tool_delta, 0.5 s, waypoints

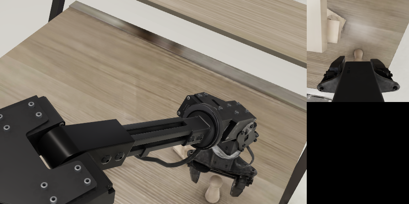R 96 543 279, -1 100 0, 94 1 -34, 51. Camera 601, 0 78 62, 100 0 0

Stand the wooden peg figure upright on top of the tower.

R501499508501500500458
